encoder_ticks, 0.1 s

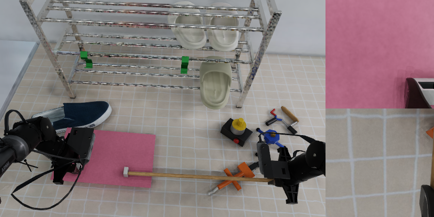R joints -5 90 -50 11 50 -102, 283 -283 62, 12 15 -98, 99 2 12, 10. L joints 5 92 -53 -13 56 103, 277 288 57, 1 -17 -99, -100 -1 -1, 22. Camera 10 11 764, 58 5 -81, 8 -100 0
1995,3075,1475,2175,2612,889,10,2108,3099,1440,1903,2682,3218,22

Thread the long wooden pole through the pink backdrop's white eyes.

1981,3073,1481,2181,2614,874,0,2106,3101,1439,1893,2687,3221,0
